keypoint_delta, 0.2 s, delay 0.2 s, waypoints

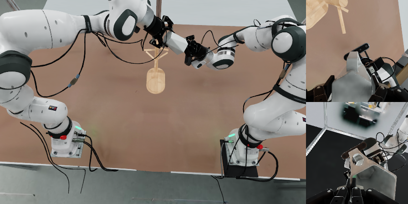R 150 684 696, -78 -63 -4, -16 26 -95, 6. L 87 658 672, 63 76 16, 48 -54 69, 69. Camera 1087, 0 90 44, 100 0 0

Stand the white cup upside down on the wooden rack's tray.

R499498502501500495502497505 L513500503482523465522477518
